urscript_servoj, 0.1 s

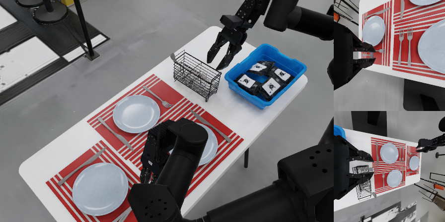R joints -54 -43 46 -105 -3 48 75, 517 -105 247, 12 52 -84, 99 -4 11, 39. L joints -73 64 -101 -123 -31 69 -87, 369 360 120, -2 31 -95, -100 -7 0, 23. Camera 38 577 1059, 44 -40 -80, -68 -73 -1
servoj([-0.9490, -0.7514, 0.8021, -1.8240, -0.0438, 0.8339, 1.3160]) # right
rq_move(162) # right
servoj([-1.2788, 1.1095, -1.7567, -2.1539, -0.5379, 1.2106, -1.5263]) # left
rq_move(200) # left

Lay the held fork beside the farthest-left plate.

servoj([-1.0013, -0.7271, 0.8491, -1.7867, -0.0125, 0.8426, 1.3510]) # right
rq_move(149) # right
servoj([-1.2990, 1.0260, -1.9342, -2.0969, -0.7079, 1.3011, -1.5936]) # left
rq_move(255) # left
